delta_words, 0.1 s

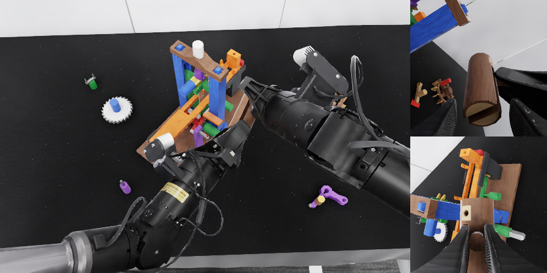R 82 466 308, -25 67 69, 74 59 -31, 13. L 34 489 264, 59 8 80, 42 -88 -22, 47. Camera 704, -2 88 47, 100 2 0

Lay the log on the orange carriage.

R close 13 L right 8 down 3 away 6 tipnear 1 cw 1 open 1
